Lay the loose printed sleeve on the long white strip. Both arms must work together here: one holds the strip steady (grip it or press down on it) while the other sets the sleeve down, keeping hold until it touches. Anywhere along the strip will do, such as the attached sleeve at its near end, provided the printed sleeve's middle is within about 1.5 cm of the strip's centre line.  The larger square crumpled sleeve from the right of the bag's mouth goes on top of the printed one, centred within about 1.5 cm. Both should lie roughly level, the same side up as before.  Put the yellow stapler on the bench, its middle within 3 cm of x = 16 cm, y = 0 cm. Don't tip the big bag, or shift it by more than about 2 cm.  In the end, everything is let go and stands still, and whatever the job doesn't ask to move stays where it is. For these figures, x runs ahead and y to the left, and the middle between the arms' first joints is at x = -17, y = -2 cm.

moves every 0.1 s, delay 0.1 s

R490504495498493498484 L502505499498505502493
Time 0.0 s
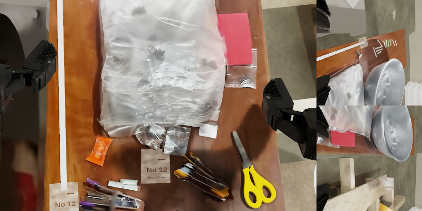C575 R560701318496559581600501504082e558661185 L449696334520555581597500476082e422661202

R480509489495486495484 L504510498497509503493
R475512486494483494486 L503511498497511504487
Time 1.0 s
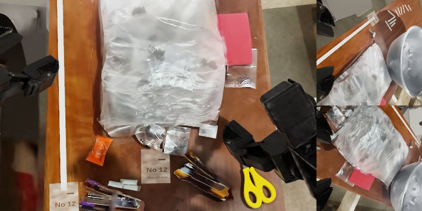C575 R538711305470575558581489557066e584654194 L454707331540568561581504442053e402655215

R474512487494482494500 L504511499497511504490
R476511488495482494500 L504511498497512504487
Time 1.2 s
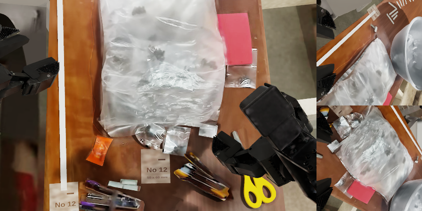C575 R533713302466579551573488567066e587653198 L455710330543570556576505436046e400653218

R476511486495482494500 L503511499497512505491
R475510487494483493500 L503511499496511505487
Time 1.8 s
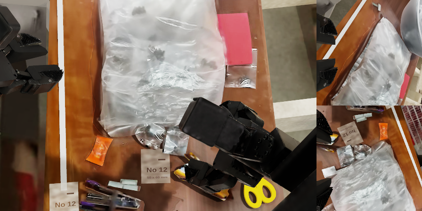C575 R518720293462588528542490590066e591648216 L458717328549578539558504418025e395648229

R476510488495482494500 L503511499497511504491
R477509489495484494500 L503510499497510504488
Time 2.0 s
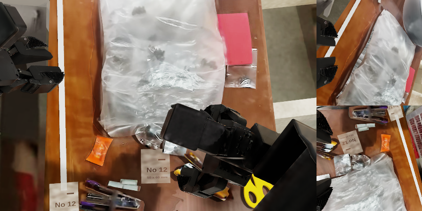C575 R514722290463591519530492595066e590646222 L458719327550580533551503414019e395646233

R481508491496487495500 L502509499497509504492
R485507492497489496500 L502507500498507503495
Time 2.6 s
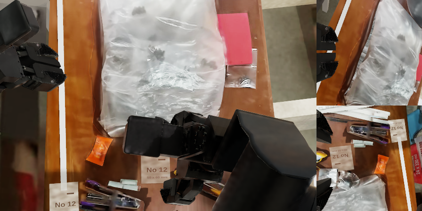C575 R506725286467594506510498599066e585644233 L460723326550584522539501408002e396644239

R493503497499495498500 L501502500499503501500
R493503496499495498500 L502502500499503501500
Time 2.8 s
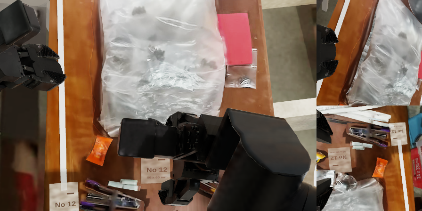C575 R504726285468595504506498600066e583644234 L459724326550584520537501407000e396644240

R493503497499495498500 L502503500499503501500
R494503497499495498500 L502503500499503501500
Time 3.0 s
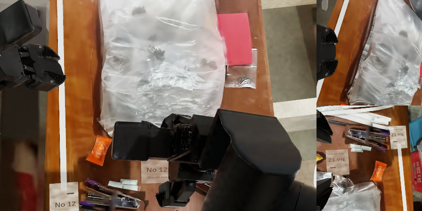C575 R503727284469595502503499600066e582643236 L460724326550585519535500406000e397643241

R496501499 L502501500
hold
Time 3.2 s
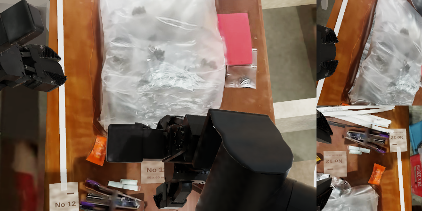C575 R502727284470596500500500600066e581643237 L460725326549585517533500406000e397643242

hold
hold
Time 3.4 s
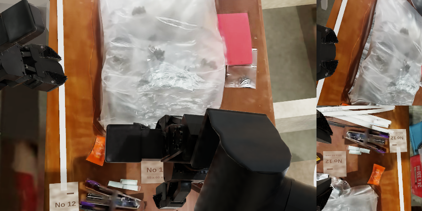C575 R502727284471596500500500600066e581643237 L460725326549585517533500406000e397643242

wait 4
R499504503500499500460
R498507506500498500460
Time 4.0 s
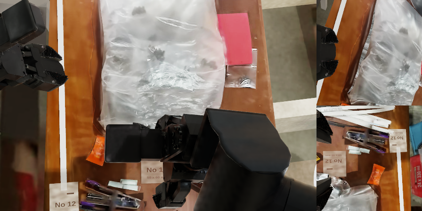C575 R502727284471596500499500600063e581643238 L460725326549585517533500406000e397643242

R499506506500498500460
R500506503500499500477
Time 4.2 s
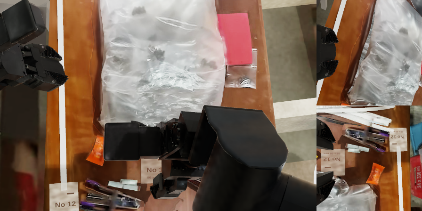C575 R501729285471596500498500600036e580643238 L460725326549585517533500406000e397643242

R501507501500500500490
R500508500
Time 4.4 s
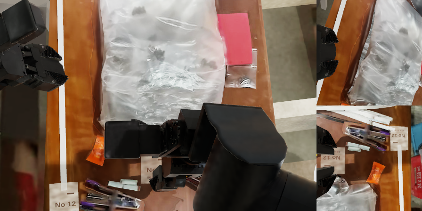C575 R501730286471596500497500600022e580643239 L460725326549585517533500406000e397643242

R500508499
R500507498
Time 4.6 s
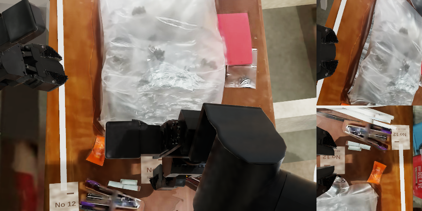C575 R501731286471596500497500600020e579643238 L460725326549585517533500406000e397643242

R500505498
R499503499
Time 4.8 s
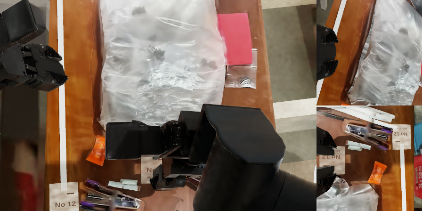C575 R501732286471596500497500600020e579644238 L460725326549585517533500406000e397643242

hold
hold
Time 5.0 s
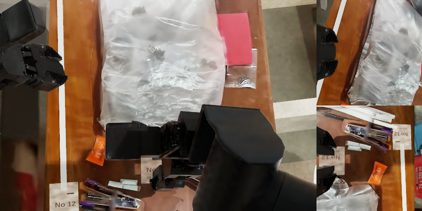C575 R501732286471596499497500600020e579644238 L460725326549585517533500406000e397643242

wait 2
R500502499
R500503499
R501503495
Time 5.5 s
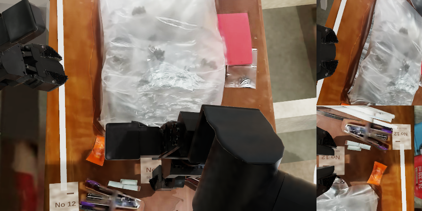C575 R501733286470596500497500600020e579644238 L460725326549585517533500406000e397643242

R501503491
R502503487
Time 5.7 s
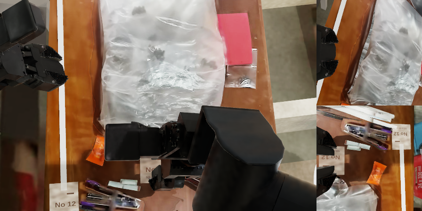C575 R501732286470595500497499600020e579644238 L460725326549585517533500406000e397643242

R503503484
R503503484
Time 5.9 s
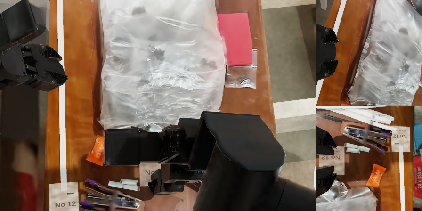C575 R501732284470595501497498600020e580644237 L460725326549585517533500406000e397643242

R503503485
R503499489
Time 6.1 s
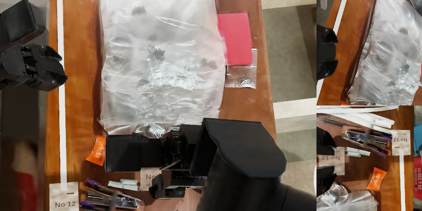C575 R501732282470595501497498600020e580645236 L460725326549585517533500406000e397643242

R503495493
R501493498499500500540
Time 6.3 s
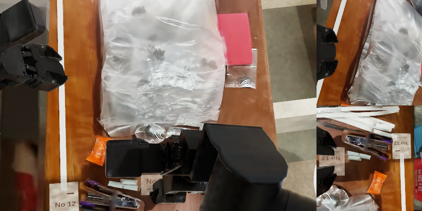C575 R501732280470596500497499600020e581645235 L460725326549585517533500406000e397643242

R499492502500500500540
R500492504500500500538
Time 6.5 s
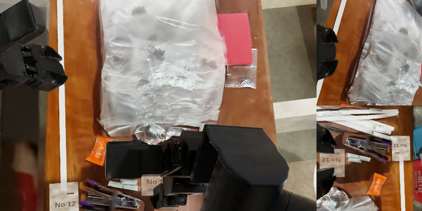C575 R501731279470596499497500600037e581644235 L460725326549585517533500406000e397643242

R499492504500500500520
R500494503500500500509
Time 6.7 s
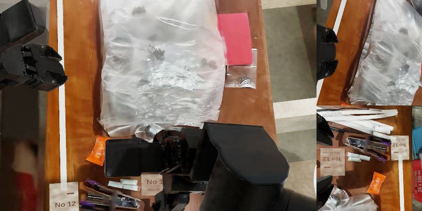C575 R501730280471596499497500600060e581644236 L460725326549585517533500406000e397643242

R500497501
R500498501
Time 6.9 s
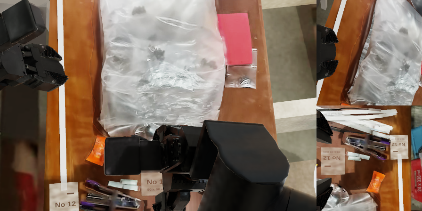C575 R501729280471596499497500600066e581644236 L460725326549585517533500406000e397643242

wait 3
R498503501 L500509500
R496507502 L500518500
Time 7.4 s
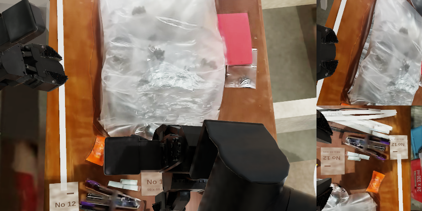C575 R501729280471596499497500600066e581644236 L460725326549585517533500406000e398643242

R496512501 L500518500
R498515499 L500513500
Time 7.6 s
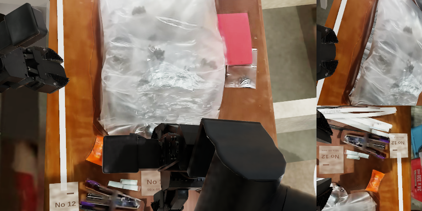C575 R500731281470596500497500600066e580644236 L460729326549585517533499405000e399644242

R500515498 L500509501
R500512498 L500507501
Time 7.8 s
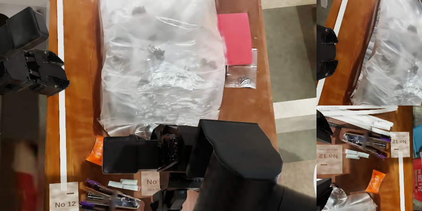C575 R500733281470596500497500600066e579645236 L460731326549585516533499406000e400645243

R500507498500499500483 L500503501
R499504499500499500483 L499502499
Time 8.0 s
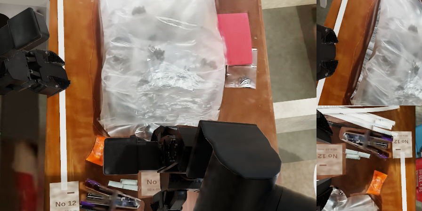C575 R500735281470596499497500600065e579645235 L460732326550585517533499405000e400645243

R499502499500500500486 L499502499
R501502499500500500491 L499502499
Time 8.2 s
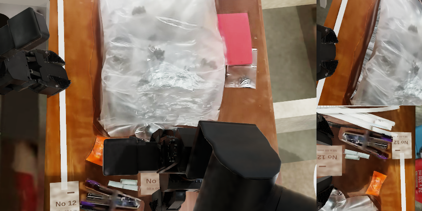C575 R500735281470595499497500600058e579645235 L460732326550585517533499405000e400645243

R501501499500500500491 L499502499
R501499499500500500491 L499502499
R500493499 L499502499
R499488500 L499502499
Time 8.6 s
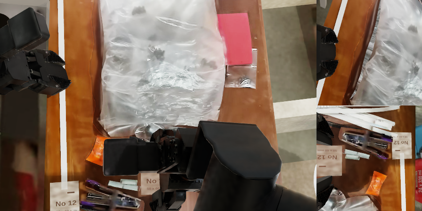C575 R500735281470595499497500600058e579645235 L460732327550585517533500405000e400645243

R498489501 L499502499
R499491502 L499502499
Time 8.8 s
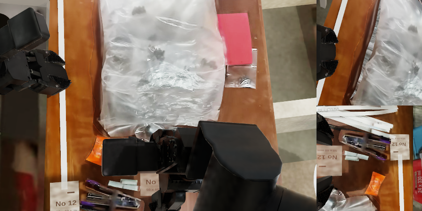C575 R500733280470595499497500600058e580645236 L460732327550585517533500405000e400645243

R500492502 L499502499
R499491503 L499502499
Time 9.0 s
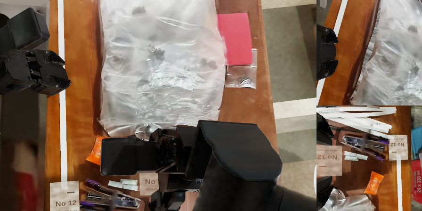C575 R500731280470595499497500600058e580645236 L460732327550585517533500405000e400645243

R499491503 L499502499
R499491503 L499502499
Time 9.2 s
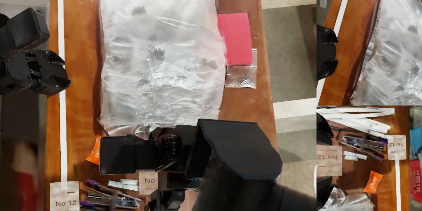C575 R499730280470595499497500600058e580644237 L460732327550585517533500405000e400645243

R499491503 L499502499
R500494502 L499502499
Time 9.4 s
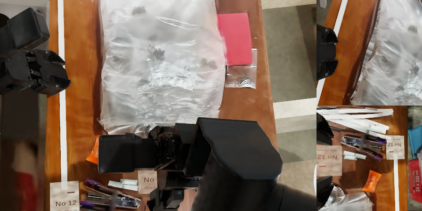C575 R499728281470595499497500600058e580644237 L460732327550585517533500405000e400645243

R500497502 L499502499
L499502499
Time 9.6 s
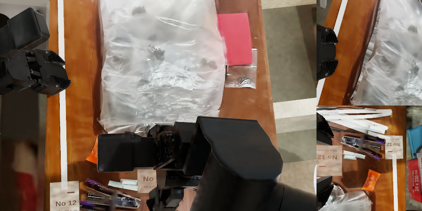C575 R499728281470595499496500600058e580644237 L460732327550585517533500405000e400645243

L499502499
L499502499
L499502499
L499502499
L499502499
L499502499
L499502499
L499502499
L499502499
L499502499
R487500499 L499503499
R474500497500499501490 L499505499
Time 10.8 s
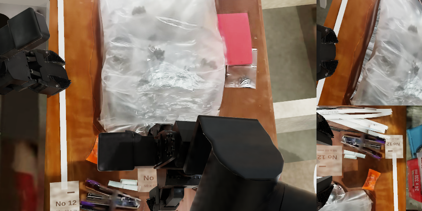C575 R499727281470595499497500600058e579644238 L460732327550585517533500405000e400645243

R464499495 L499505499
R465501495500499501490 L499504498
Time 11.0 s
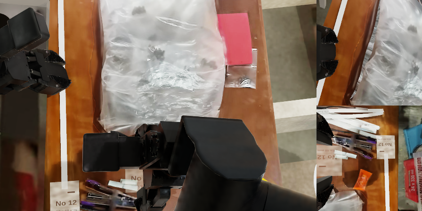C575 R492727281469595499496500600058e575645239 L461732327550585517532500405000e400645243

R472501496 L498504498
R473501495500499501490 L498504498
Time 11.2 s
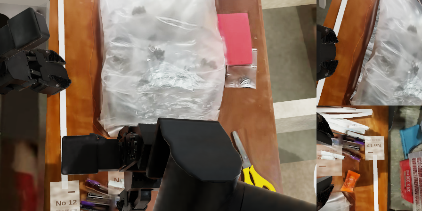C575 R485726280468595499496500600058e570646240 L461732327550585517532500405000e401645243

R469502494 L498504498
R471501494499498501490 L498504498
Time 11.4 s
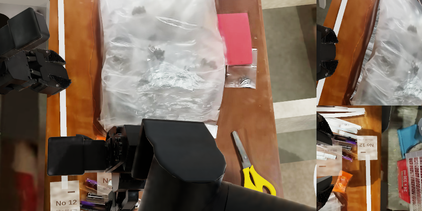C575 R480726280468595499495499600058e566647241 L461732327550585517532500405000e401645243

R472503494 L498504498
R472504495 L498504498
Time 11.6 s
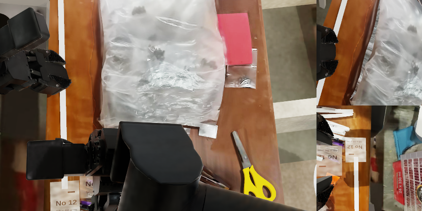C575 R474726279467594498494500600058e561648242 L461732327550585517532500405000e401645243

R471502495500498501490 L498504498
R480508496 L498504498
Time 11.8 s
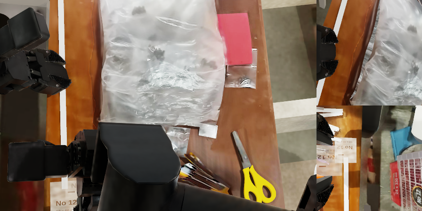C575 R468726278467594498494500600058e556648242 L461732327550585517532500405000e401645243

R485511497 L498504498
R487511495 L498504498
